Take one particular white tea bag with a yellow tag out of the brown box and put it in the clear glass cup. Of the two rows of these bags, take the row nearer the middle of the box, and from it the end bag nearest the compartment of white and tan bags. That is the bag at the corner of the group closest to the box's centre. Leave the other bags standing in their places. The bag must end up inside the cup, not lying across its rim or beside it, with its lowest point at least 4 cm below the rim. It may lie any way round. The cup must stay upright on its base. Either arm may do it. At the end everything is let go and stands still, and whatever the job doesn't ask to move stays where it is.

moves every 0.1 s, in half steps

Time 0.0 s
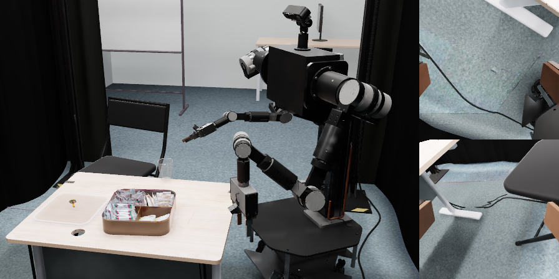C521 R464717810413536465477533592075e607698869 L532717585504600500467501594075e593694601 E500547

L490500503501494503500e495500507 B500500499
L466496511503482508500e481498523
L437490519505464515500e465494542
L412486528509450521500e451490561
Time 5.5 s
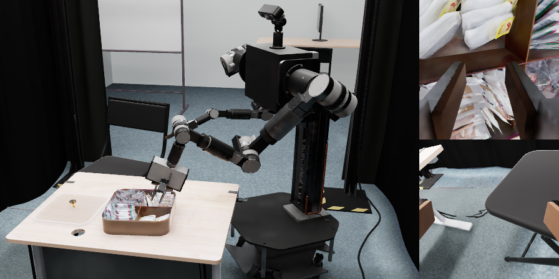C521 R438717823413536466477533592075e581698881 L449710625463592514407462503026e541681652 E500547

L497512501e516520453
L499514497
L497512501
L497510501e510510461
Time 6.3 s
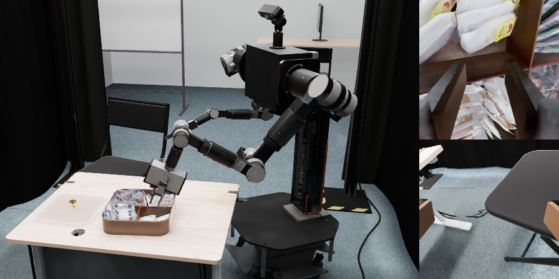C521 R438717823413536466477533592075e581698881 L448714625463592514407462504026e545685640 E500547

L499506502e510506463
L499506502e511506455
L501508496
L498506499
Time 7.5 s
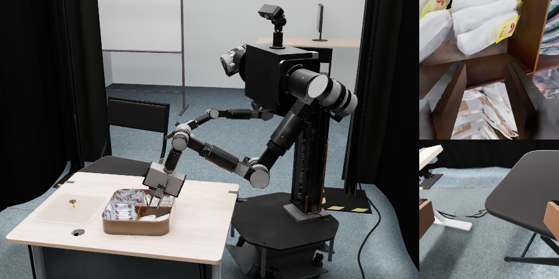C521 R438717823413536466477533592075e581698881 L447717625463592514407462504026e548686629 E500547

hold
hold
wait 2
L499512502503502499500
L500524504
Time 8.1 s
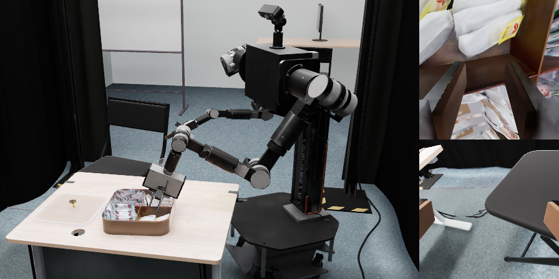C521 R438717823413536466477533592075e581698881 L447719626464592515407463504026e548686628 E500547

L501526503
L501526503
L501524503
L501524503e511506487
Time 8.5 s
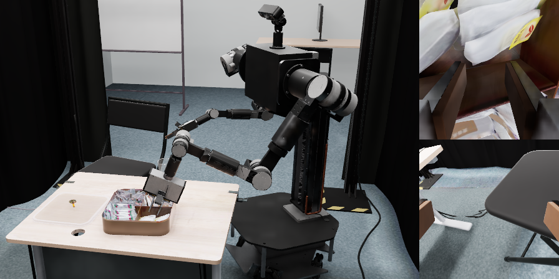C521 R438717823413536466477533592075e581698881 L446724626464592515407463504026e550688628 E500547

L501520503e510504485
L501518498
L498514499
L500512500
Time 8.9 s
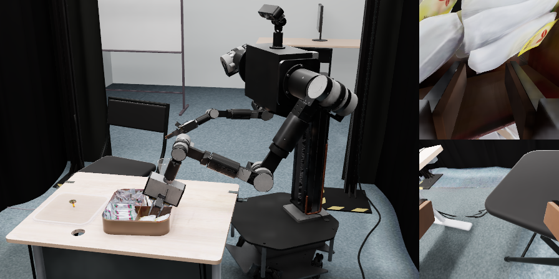C521 R438717823413536466477533592075e581698881 L446727626464592515407463504026e551689627 E500547

L497510501
L496506500
L496502500
L494502500
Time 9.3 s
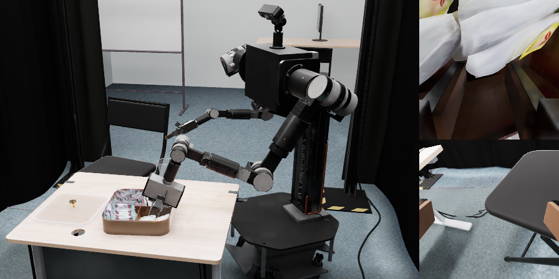C521 R438717823413536466477533592075e581698881 L446728626464592515407463504026e551688627 E500547

L494500500
L493500502e497494486
L493500502e497494486
L496498499
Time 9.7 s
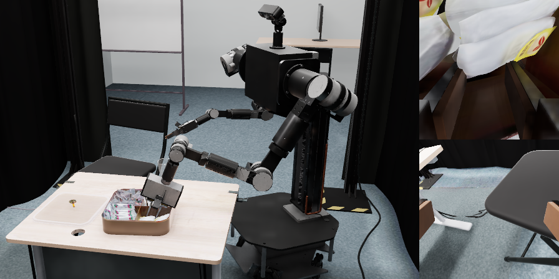C521 R438717823413536466477533592075e581698881 L444728626464592515407463504026e550687625 E500547

L496496499
L496496500
L497494501
L497492501
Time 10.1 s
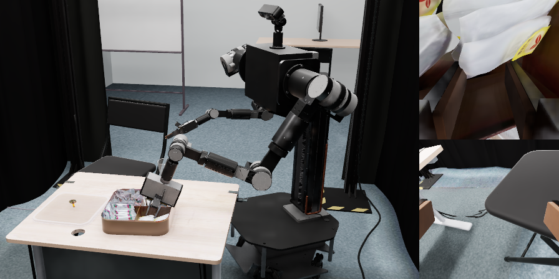C521 R438717823413536466477533592075e581698881 L443727626464592515407463504026e549686625 E500547

L496492500
L496492499
L496492499
L496492500
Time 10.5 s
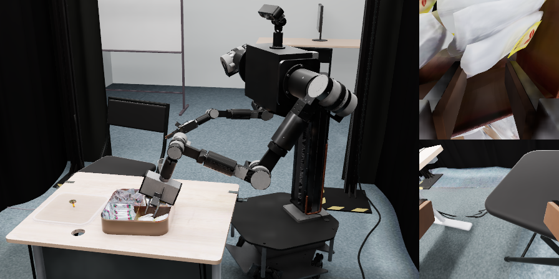C521 R438717823413536466477533592075e581698881 L443725626464592515407463504026e548685625 E500547

L496492500
L494494498e496494488
L494494498e497494486
L494492498
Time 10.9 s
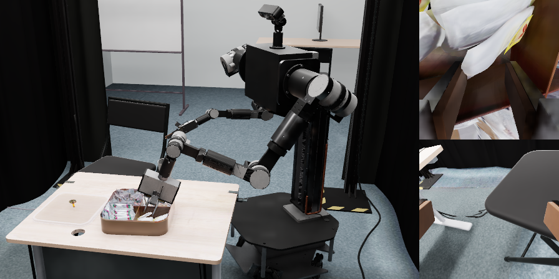C521 R438717823413536466477533592075e581698881 L442724626464592515407463504026e547684623 E500547

L494494500
L494494500
L494494500
L494494500
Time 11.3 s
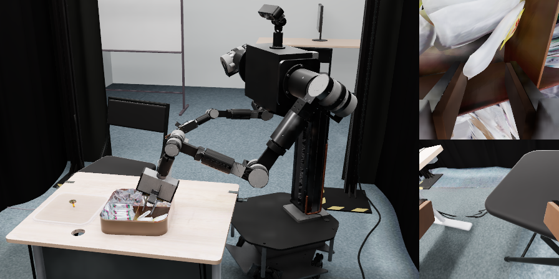C521 R438717823413536466477533592075e581698881 L440722626464592515407463504026e546683623 E500547

L494494498
L494496498
L494498498
hold
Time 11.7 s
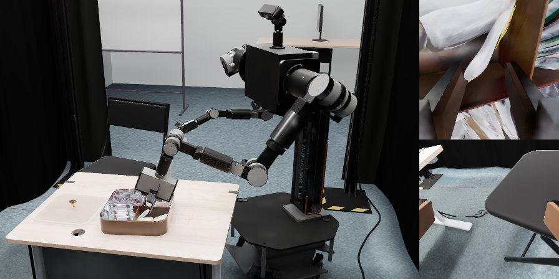C521 R438717823413536466477533592075e581698881 L439722626464592515407463504026e545682623 E500547

L496500499
L496500499
L497500497
L497500497
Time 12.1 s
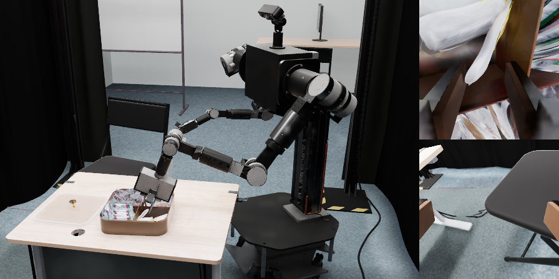C521 R438717823413536466477533592075e581698881 L438722625464592515407463504026e544681623 E500547

L497500497
hold
L497500497
L497500497
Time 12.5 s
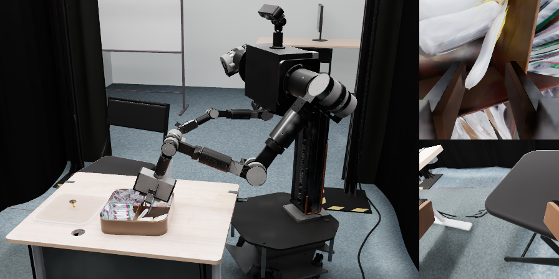C521 R438717823413536466477533592075e581698881 L438721625464592515407463504026e544680622 E500547

L497500497
L498502495
L498502495e501496487
L498500499
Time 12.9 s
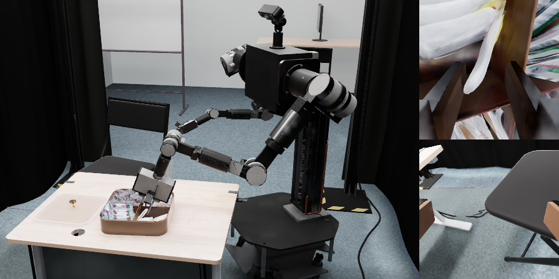C521 R438717823413536466477533592075e581698881 L437722624464592515407463504026e544680621 E500547

hold
hold
hold
L499500497500498500490
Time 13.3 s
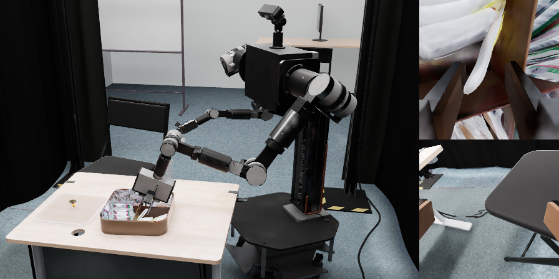C521 R438717823413536466477533592075e581698881 L437722624464592515407463504023e544680621 E500547

L500500494497498501490
L500500496497500501489
L498500499500500500491
L497496501500500500490
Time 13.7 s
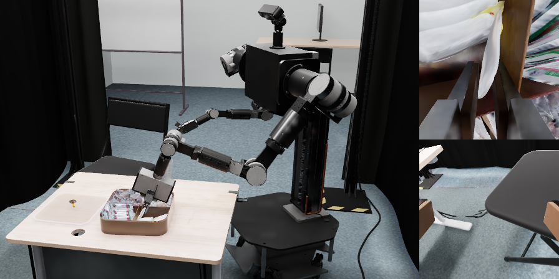C521 R438717823413536466477533592075e581698881 L437721623463592514407462504009e544680620 E500547

L498496499500498500492
L498496499500498500495
hold
L500494500
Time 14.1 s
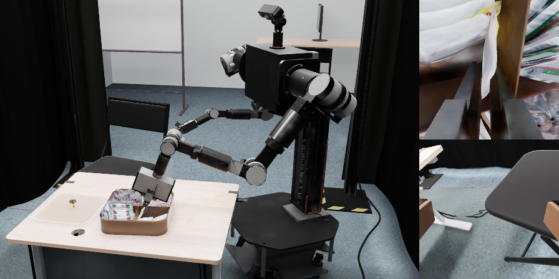C521 R438717823413536466477533592075e581698881 L437720623463592514407463504004e543679621 E500547

L500492500
L502486501
L504478500
L503474499
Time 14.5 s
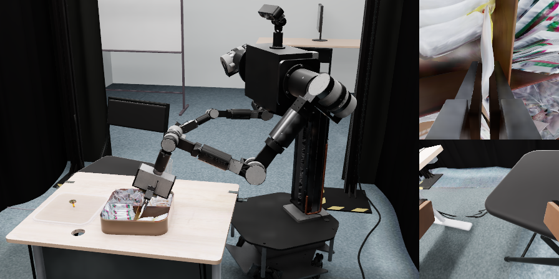C521 R438717823413536466477533592075e581698881 L438717623463592514407463504004e543679620 E500547

L502474501
L502474501
L501480498
L501480498
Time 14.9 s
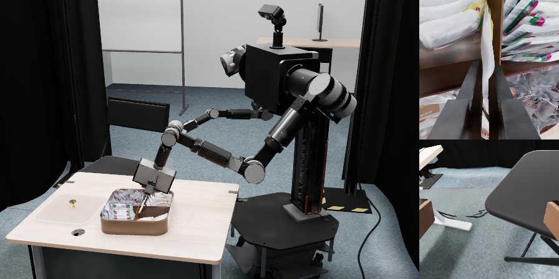C521 R438717823413536466477533592075e581698881 L438712623463592514407463504003e542677620 E500547

L502476501
L500474500
L500472500
L500472500
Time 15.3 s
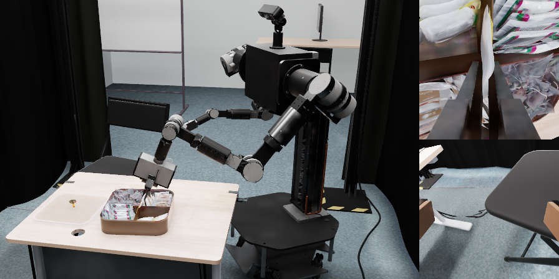C521 R438717823413536466477533592075e581698881 L438706623463592514407463504003e540675619 E500547

L500484500
L500484500
L501476498
L501474498
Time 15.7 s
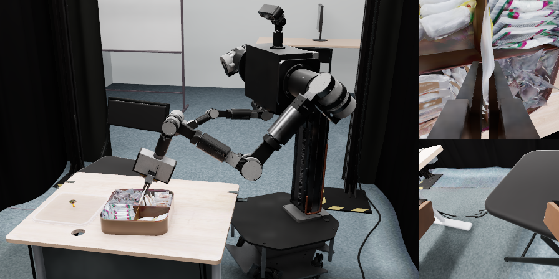C521 R438717823413536466477533592075e581698881 L439702623463592514407463504003e539674619 E500547

L500474500
L500472500
L500484500
hold
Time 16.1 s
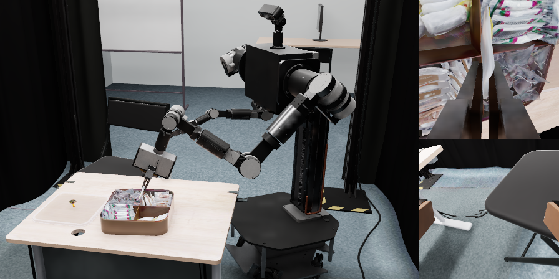C521 R438717823413536466477533592075e581698881 L439697623463592514407462504003e538672619 E500547

hold
hold
L496504526505500498498e495498509
L491512597518500492498e482494536
L490514678532502484498e470490568
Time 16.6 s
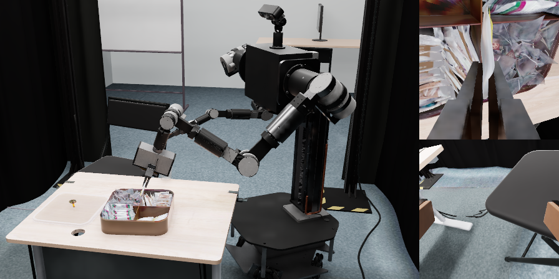C521 R438717822413536466477533592075e581698881 L438699639468592523406467499003e536671625 E500547

L499510739538502478498e464484593
L514498771540502473498e464478606
L534484770537504469498e467472607
L545474740531504469498e475470600
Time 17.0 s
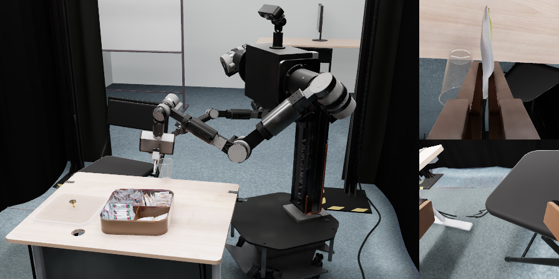C521 R438717823413536466477533592075e581698881 L443698696488586550401490494003e529666646 E500547

L544472686523504474498e484474582
L531480610513502483498e492484548
L513492539504500495498e498494516
L502498505
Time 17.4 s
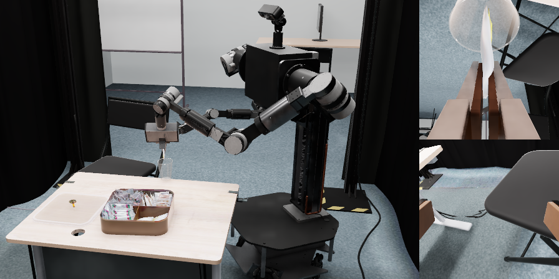C521 R438717823413536466477533592075e581698881 L448694717497582557400500495003e526663656 E500547

hold
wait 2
L500506511
L501510520501502498498
L502508511e493490474
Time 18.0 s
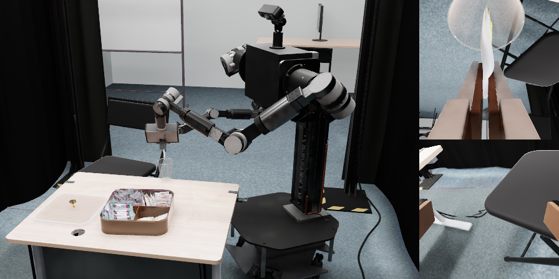C521 R438717823413536466477533592075e581698881 L448695720498582558400501496003e526663656 E500547

L499510508e493494467
L499516508
L501510509
L500512506e495496473
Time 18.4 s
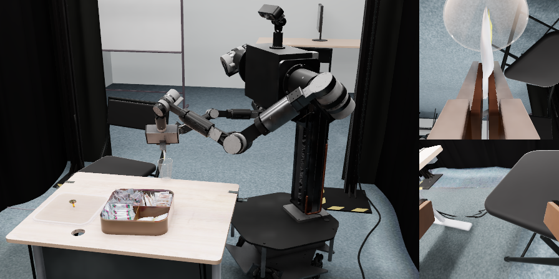C521 R438717823413536466477533592075e581698881 L448697721498582557400501496003e525662653 E500547

L500516504e493492461
L501516498
L500512500
L500510500e497494475
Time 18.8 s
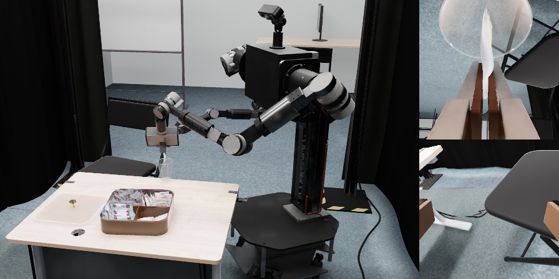C521 R438717823413536466477533592075e581698881 L448700722498582557400501496003e524661648 E500547

L500512500e495490468
L500512496
L500510500
L502510501
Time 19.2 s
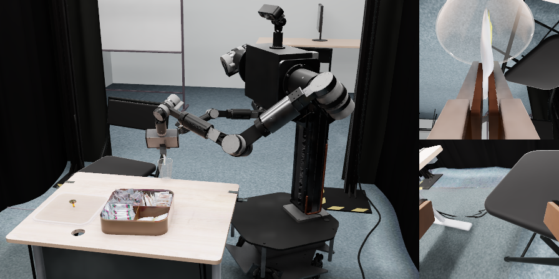C521 R438717823413536466477533592075e581698881 L448703722498582557400501496003e524659644 E500547

L502508501e495488473
L500506500e492482469
L498506495
L500506500
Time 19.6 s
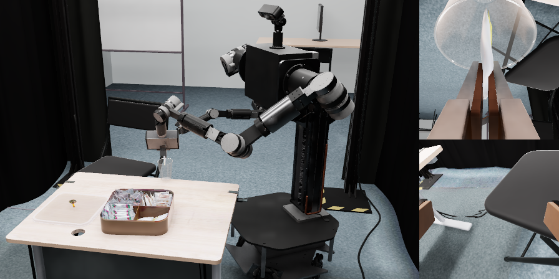C521 R438717823413536466477533592075e581698881 L448704722498582557400501496003e523657641 E500547

L500506500
L500506500e499494487
L500506500e497494484
L501504498
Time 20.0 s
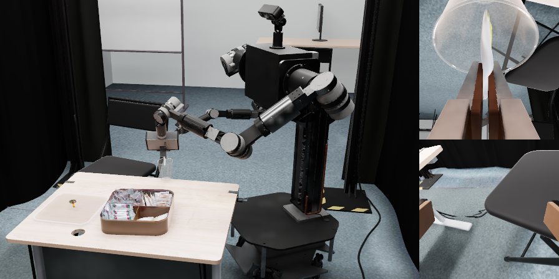C521 R438717823413536466477533592075e581698881 L448705722498582557400501496003e522657639 E500547

L500504500
L500504500
L500506500
L500506500
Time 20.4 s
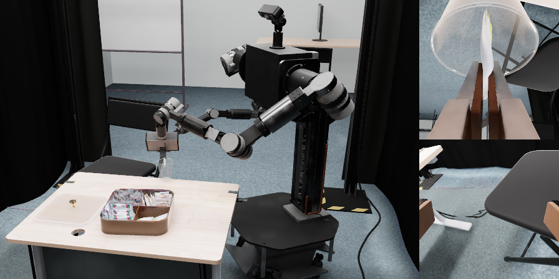C521 R438717823413536466477533592075e581698881 L448706722498582557400501496003e523657639 E500547

L502504501
L502506501
L500506500
hold
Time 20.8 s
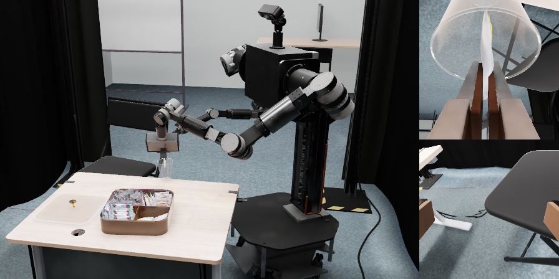C521 R438717823413536466477533592075e581698881 L448707722498582557400501496003e523657639 E500547

hold
hold
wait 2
L500500500499498502519
L500500500499498502519
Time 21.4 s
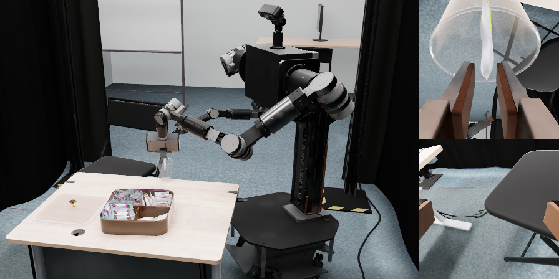C521 R438717823413536466477533592075e581698881 L448707722497582557400500495017e523658639 E500547

L501490496500500500512
L500478494500500500506
L499474491500498500516
L500474489500498500514
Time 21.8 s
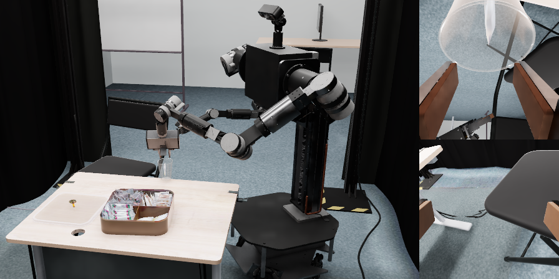C521 R438717823413536466477533592075e581698881 L448703721498582557400500495037e523656638 E500547

L499474487
L499474487
L498482493
L499484491499500502510
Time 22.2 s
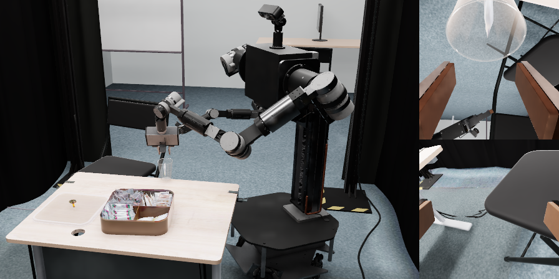C521 R438717823413536466477533592075e581698881 L448698718498582557400500495044e522654636 E500547

L501480485499500502510
L499478485
L499476485e498486478
L500476483e498486476
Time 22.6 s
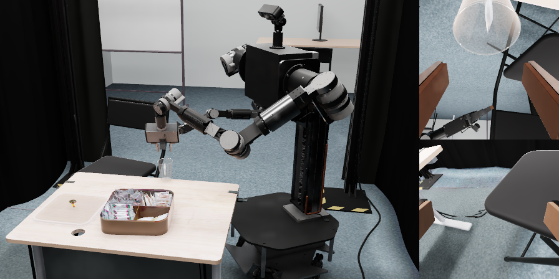C521 R438717823413536466477533592075e581698881 L448693715498582557400500496050e521652632 E500547

L500478483
L499486491
L499496497
hold
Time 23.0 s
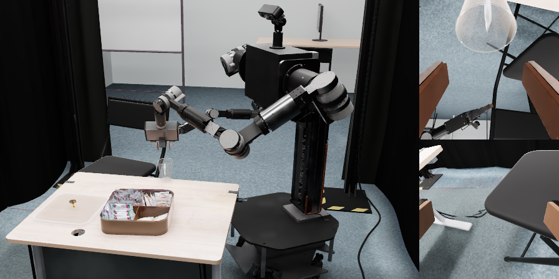C521 R438717823413536466477533592075e581698881 L448691713497582557400500496050e521651631 E500547

hold
hold
hold
hold
hold
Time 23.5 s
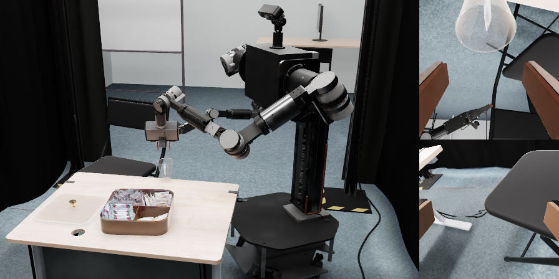C521 R438717823413536466477533592075e581698881 L448691713497582557400500495050e521651631 E500547

hold
hold
hold
hold
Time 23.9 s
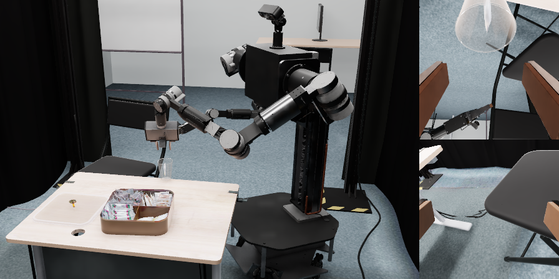C521 R438717823413536466477533592075e581698881 L448691713497582557400500495050e521651631 E500547

hold
hold
hold
hold
